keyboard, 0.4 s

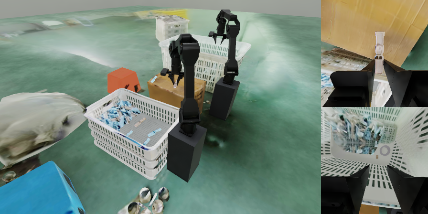R 522 393 1497, 7 98 17, 90 1 -43, 40. L 97 498 931, 3 100 3, 95 -2 -30, 15. Camera 841, 0 59 80, 100 0 0

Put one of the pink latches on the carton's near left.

R> x1 L> d18 f35 w21 z15
